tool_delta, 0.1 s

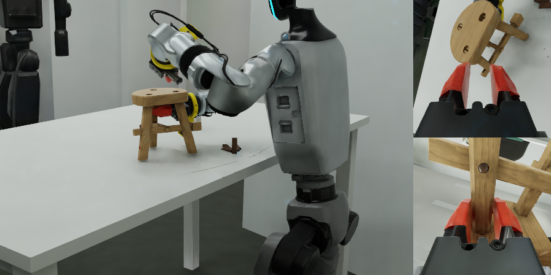R -135 247 1365, -87 3 -49, 48 21 -85, 19. L -85 138 1193, -6 50 86, 73 61 -30, 20. Camera 352, 0 23 97, 100 -1 0

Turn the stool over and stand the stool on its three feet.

R497500500500499500481 L500500500500500500499
